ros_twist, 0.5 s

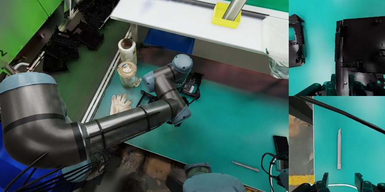R 270 -568 157, -1 -8 -100, 100 0 -1, 54. L 486 -6 169, 0 0 -100, -98 20 0, 28. Camera 134 31 915, 37 12 -92, 31 -95 0

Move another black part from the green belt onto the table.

right_twist: {linear: {x: 0.000, y: 0.000, z: 0.000}, angular: {x: 0.00, y: 0.00, z: 0.00}}
right_gripper: {position: 0.054}
left_twist: {linear: {x: 0.014, y: -0.051, z: -0.160}, angular: {x: 0.00, y: 0.00, z: 0.03}}
left_gripper: {position: 0.000}
